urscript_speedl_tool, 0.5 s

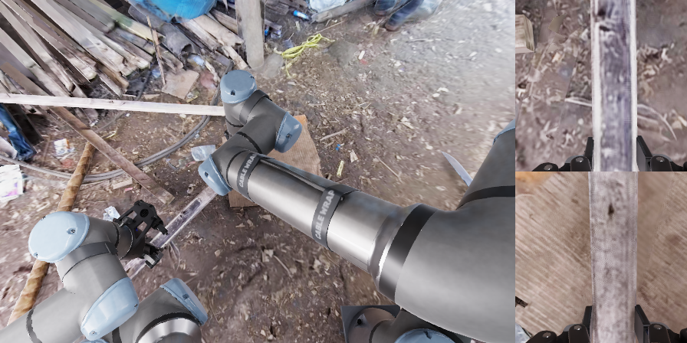R -38 682 368, 1 100 0, 76 0 -65, 40. L -279 678 86, 7 99 7, 76 -1 -65, 39. Camera 748, 0 91 42, 100 0 0

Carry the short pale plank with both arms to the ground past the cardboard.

speedl(in_tool([0.266, 0.034, -0.027, 0.00, 0.02, 0.34]), a=5) # right
rq_move(254) # right
speedl(in_tool([0.276, -0.087, 0.006, -0.05, 0.02, 0.33]), a=5) # left
rq_move(254) # left
